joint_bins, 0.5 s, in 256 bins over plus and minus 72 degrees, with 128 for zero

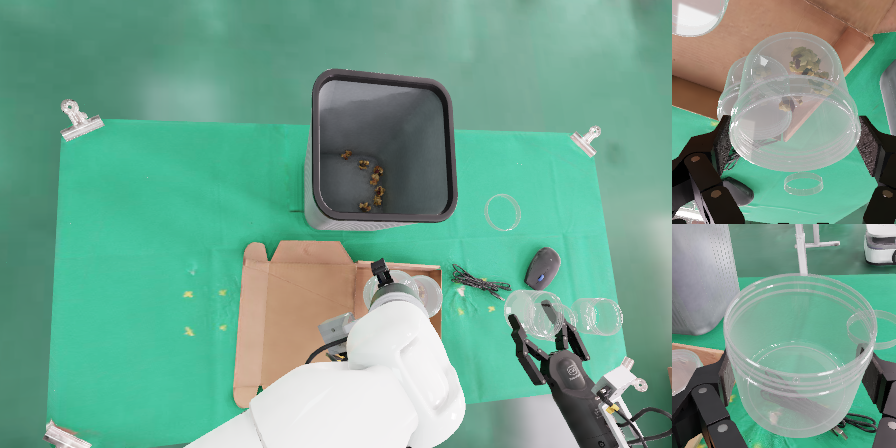R joints 2 -59 15 78 -27 -40 -28, 409 -316 146, 93 27 -23, 25 -96 -13, 79. L joints -120 80 86 -72 93 71 95, 451 -57 147, 12 -33 -94, 93 36 0, 83. Camera 459 197 850, 16 -22 -96, -6 -98 21

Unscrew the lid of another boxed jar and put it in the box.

129 112 131 120 121 130 108 162 128 128 128 128 128 128 128 173
